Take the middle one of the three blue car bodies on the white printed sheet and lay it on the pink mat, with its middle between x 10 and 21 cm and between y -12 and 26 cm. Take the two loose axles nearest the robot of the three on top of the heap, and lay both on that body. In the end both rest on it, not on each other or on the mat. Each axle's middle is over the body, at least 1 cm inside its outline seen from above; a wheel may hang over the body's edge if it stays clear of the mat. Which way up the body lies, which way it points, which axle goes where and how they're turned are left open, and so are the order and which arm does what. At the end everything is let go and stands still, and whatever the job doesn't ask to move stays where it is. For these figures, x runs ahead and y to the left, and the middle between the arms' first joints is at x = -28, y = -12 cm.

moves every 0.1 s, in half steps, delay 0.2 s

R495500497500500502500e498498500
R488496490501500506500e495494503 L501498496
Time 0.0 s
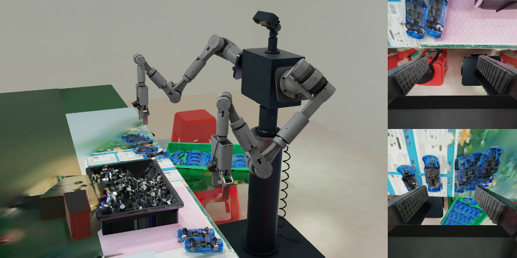C520 R434692779500600501466500594081e473661807 L523691588498600501466498594083e560669596

R477492479503498514500e491490506 L501498496
R466488467504498520500e486484509
R461486455503496524500e483480514
R463486445502492526500e480476519
R472490432500492527500e478472521
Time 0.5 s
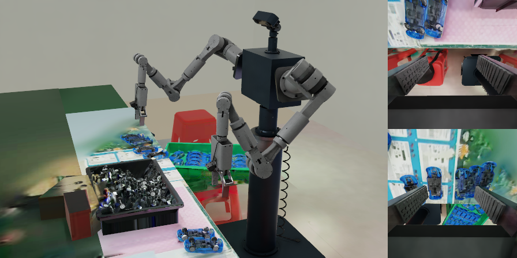C520 R427690772485599503464492593081e471658810 L523691588498600502466498594082e560669596

R485494425497490525500e477468524
R501502424495488522500e476466528
R519514428491488516500e476464530
R539526436492488510500e476462532
R554536449493490504500e478460530
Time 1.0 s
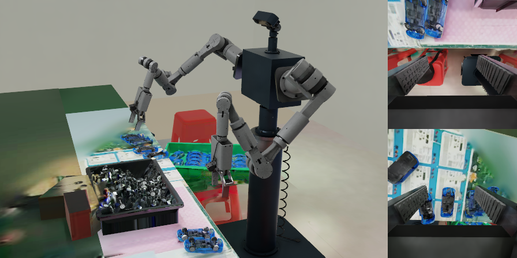C520 R425691751464593495457488589081e465650816 L523691588498600502466498594082e560669596

R564542465492492500500e480460529
R570546482492496494500e482462529
R571548496496498491500e485464524
R567544505498500490500e486468520
R558536510500500490500e489472515
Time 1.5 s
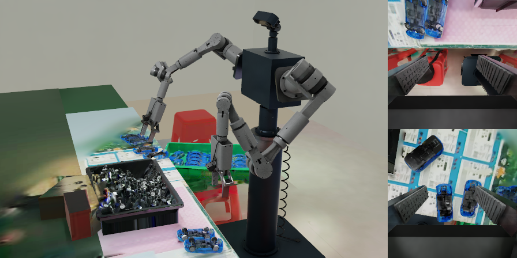C520 R443703742467593486451496587081e461641824 L523691588498600502466498594082e560669596

R540524512500500492500e492480512
R520512508e496488509
R503502503e498496502
R496498499
R494498499
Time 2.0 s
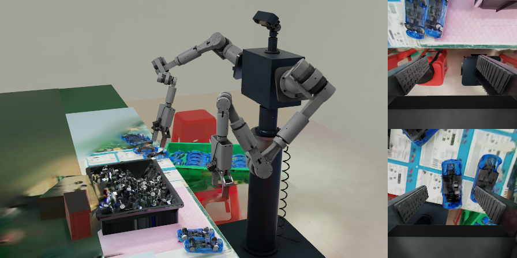C520 R454710744474595485450499586081e459636827 L523691588498600502466498594082e560669596

R494496499
R494496499
R495496497
R498498498
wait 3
R495510497500500498492
R488520494500500498492
R491514496500500500489
R495516495500500500495
R494522493e498494498
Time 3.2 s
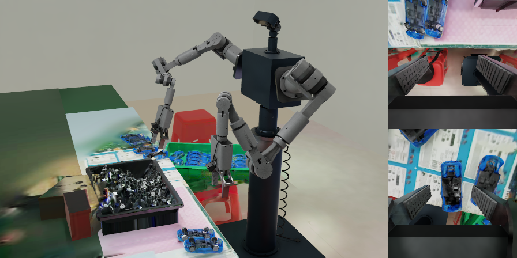C520 R452712744474595485450500587071e459636827 L523691588498600502466498594082e560669596

R495526495500498498500e496492501
R493524497
R496526501
R500528502
R502528502
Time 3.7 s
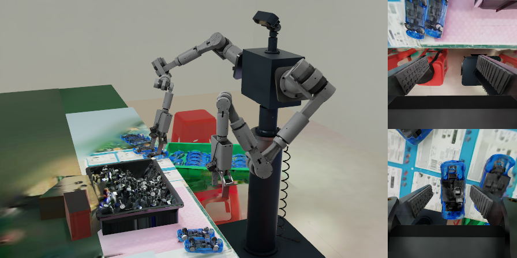C520 R450717742474595484449501586069e459637827 L523691588498600502466498594082e560669596

R500528502
R502522500e500498498
R502516502e495492497
R498506500
R498504500
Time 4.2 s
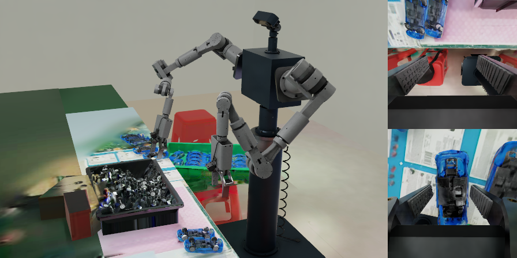C520 R451724742475595484449501586069e460639827 L523691588498600502466498594082e560669596

R500502500500500500492
R500500500500500500492
R500500500500500500484
R500500500500500500484
R500500500500500500484
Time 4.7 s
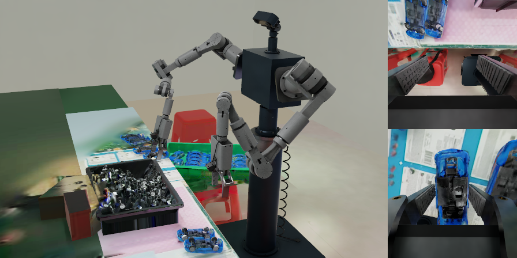C520 R451724742475595484449501586057e460638827 L523691588498600502466498594082e560669596

R500500500500500500484
R500500500500500500492
R500500500500500500492
R500488500500500500492
R500476500
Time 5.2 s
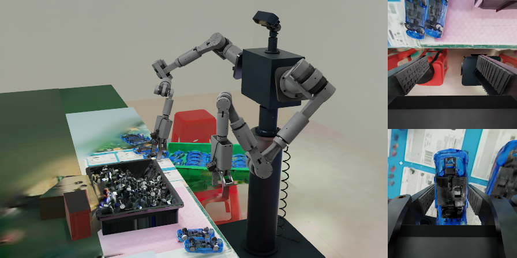C520 R451724742475595484449501586055e460638827 L523691588498600502466498594082e560669596

R498478500
R498476500500492502490
R500474500500484500490e483462508
R498472498500482500490e482456510
R494470501500482502490
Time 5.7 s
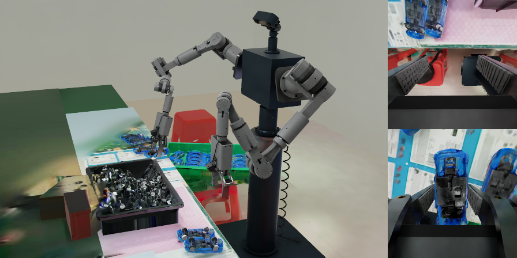C520 R451718742476596483443501582055e458633828 L523691588498600502466498594082e560669596

R496480501500490500490
R496480501500490500490
R500474500500484500490
R498470500500482502490
R496470501498482502490e489458513
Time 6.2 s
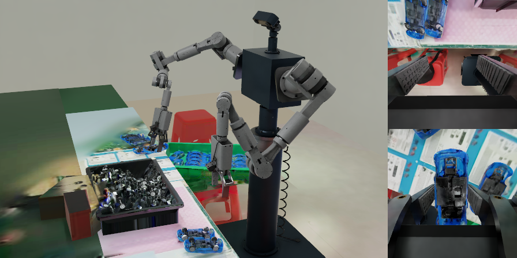C520 R451713743479596480433500574055e455626830 L523691588498600502466498594082e560669596

R496480501498490500490e490464508
R495492503
hold
hold
hold
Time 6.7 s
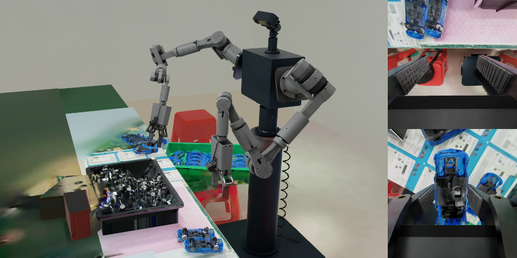C520 R450708743479595478427501569055e454620831 L523691588498600502466498594082e560669596

R504502491502498498490e498500490
R516506470501494494490e493502471
R531510440498490490490e491502449
R546512412499486486490e489500423
R559510390498482484490e489496396
R570506374498478484490e493488377
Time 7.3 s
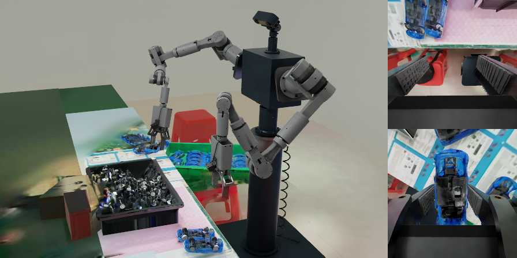C520 R458711729490597476422508562055e453619817 L523691588498600502466498594082e560669596

R574502366501476485490e501478360
R577494360501474487490e511464348
R573488359501474494490e526452342
R565484360500476500490e540444343
R557478364499476506490e554438350
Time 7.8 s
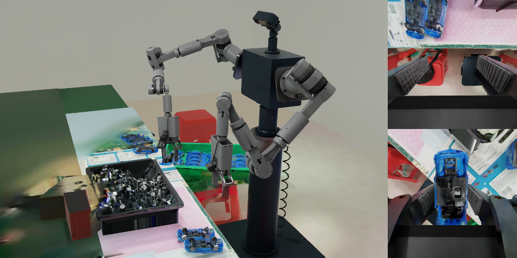C520 R476711697506597476412516545055e455613786 L523691588498600502466498594082e560669596

R546472369498478511490e567434360
R535466375495480515490e577434376
R523460384494484518490e579438394
R518458398494486518490e577446413
R511460413494488518490e569456433
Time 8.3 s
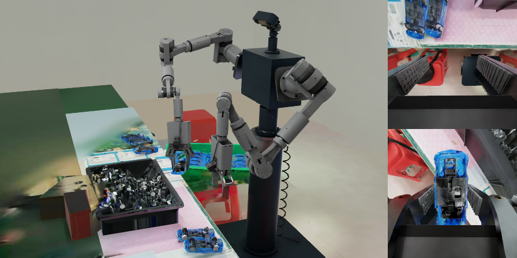C520 R486704664501597475404509528055e470598753 L523691588498600502466498594082e560669596

R510466434493492514490e553468453
R506478462495496507490e531482475
R501492487e512494491
hold
hold
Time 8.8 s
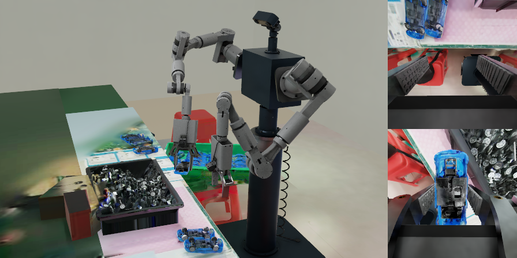C520 R488697650494595470402500522055e482591741 L523691588498600502466498594082e560669596

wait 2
R500512500
R500522498
R500528500
R500528500
R500530502
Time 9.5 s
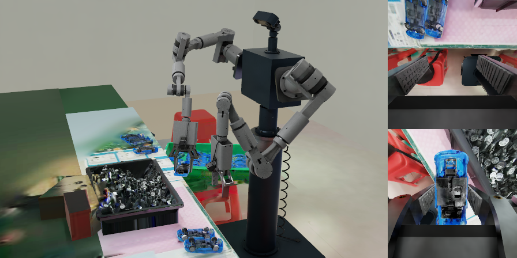C520 R488700650494595470402501522055e483593740 L523691588498600502466498594082e560669596

R500530500
R500528500
R502528500
R500530502
R500530502e500532502
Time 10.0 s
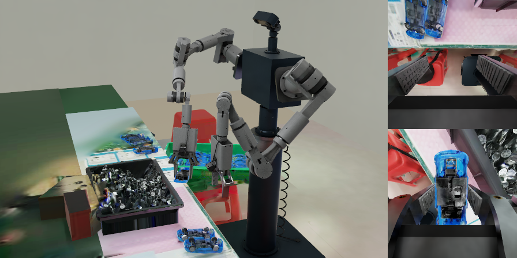C520 R488708649494595470402500522055e483598740 L523691588498600502466498594082e560669596

R500528500e500532502
R504528499
R502528502
R500528502
R500528500
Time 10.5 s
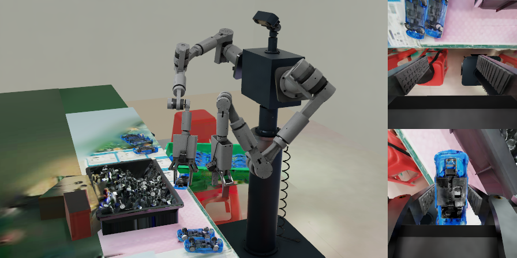C520 R488715650494595470402500522055e484605739 L523691588498600502466498594082e560669596

R502528500
R502526500
R502524502
R500518502
R500514500e501524504
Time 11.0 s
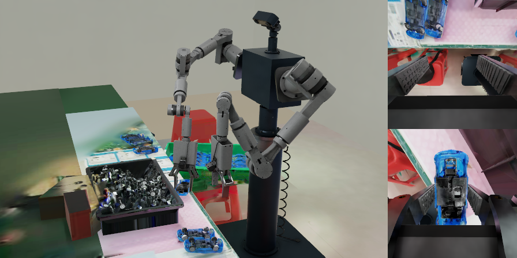C520 R488722649494595470402501522055e486610739 L523691588498600502466498594082e560669596

R500510500e499522504
R504506499
R500502500500500502514
R500502500500500502514
R502500500500500500512
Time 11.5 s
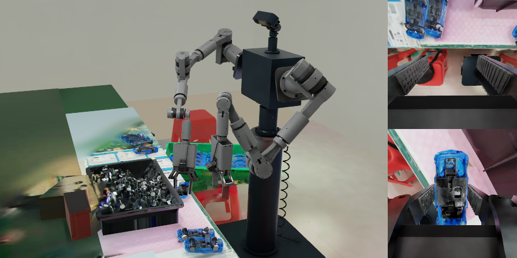C520 R487724649493595470402500522056e487613739 L523691588498600502466498594082e560669596

R500500500500500500505
hold
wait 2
R500488500
R500476500
R500476500
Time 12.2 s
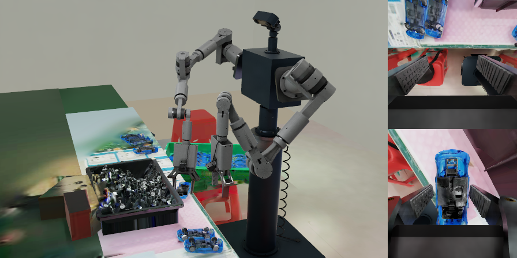C520 R488723649493595470402499522067e486612739 L523691588498600502466498594082e560669596

R500476500
R498474500
R498472498e488492509
R498470498e488492509
R500470498
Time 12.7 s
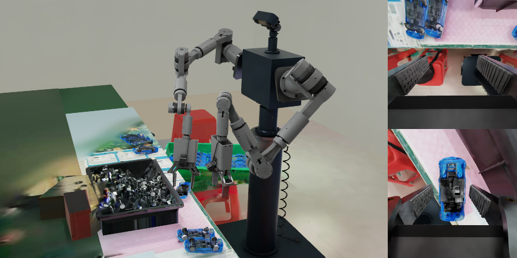C520 R487716649492595470402499522067e484608740 L523691588498600502466498594082e560669596

R498470500
R500474500
R500488498
hold
hold
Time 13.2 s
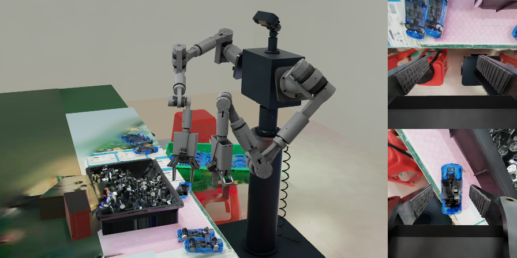C520 R487711650492595470402499522067e482605742 L523691588498600502466498594082e560669596

hold
R498500509500502498500e491500506
R492502526503506493500e476504520
R481502551506510490500e459510538
R472500576508516488500e441514558
R462496597509520486500e428514580
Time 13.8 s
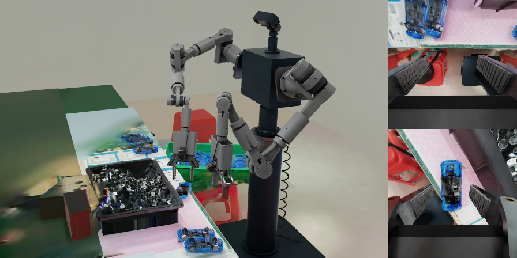C520 R486711655495596473403503526067e477606747 L523691588498600502466498594082e560669596

R453488611507524486500e424516597
R444482623508526488500e423516614
R436476633508526490500e430514625
R431470641505528495500e438510633
R428466645504528501500e447506639
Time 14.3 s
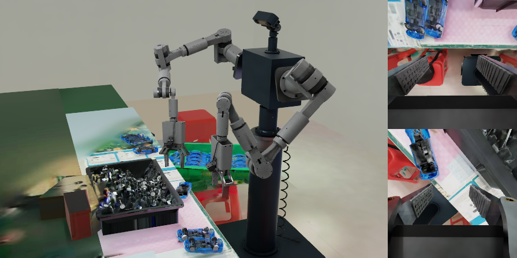C520 R475707685502598481412511546067e460609771 L523691588498600502466498594082e560669596

R428466645505528505500e462502632
R433466638506526509500e474498623
R440468624507522511500e483494608
R452472605504518509500e492492590
R463480580504514507500e495492571
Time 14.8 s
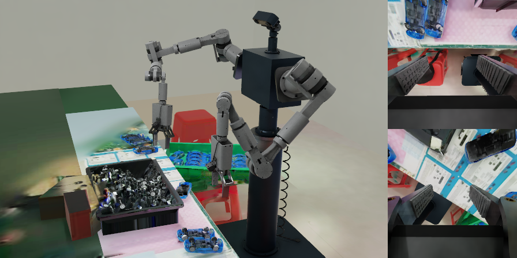C520 R458698721493599486425504566067e450610802 L523691588498600502466498594082e560669596

R478488548501508506500e499494539
R494496518e500498516
hold
hold
hold
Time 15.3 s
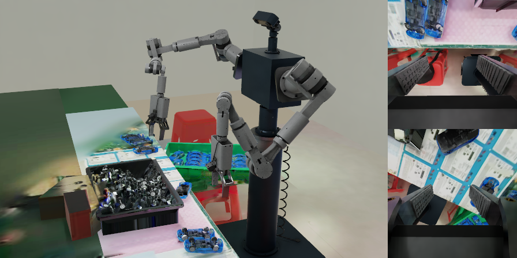C520 R454695733488599489430500571067e449609813 L523691588498600502466498594082e559669596

hold
L489500507500506500500e496498501
L457496520498524502500e482488500
L415490542497546507500e465476500
L384486567496564509500e449462501
L368486589495576507500e437450504
L365488608493584506500e430438506
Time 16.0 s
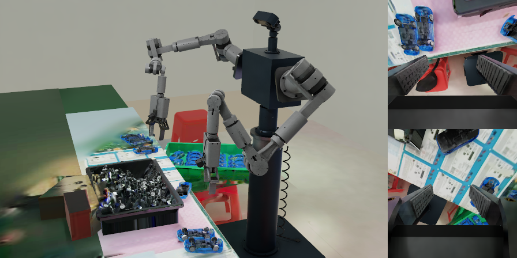C520 R454695733488599489430500571067e449609814 L507690597494600502497498600082e553664596

L369492618493586506500e426428508
L377500618493584506500e426422510
L389504607493578504500e429416514
L399506588491568504500e434412517
L404506567491556506500e443414519
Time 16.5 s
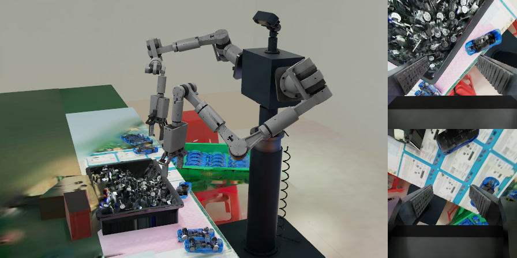C520 R454695733488599488430500571067e449609814 L473690627491599504570504572082e536646598

L411504543491546506500e451418519
L419498522492536508500e461426519
L428492508494526508500e471438517
L442490499495518507500e478454513
L464492496495510505500e489472507
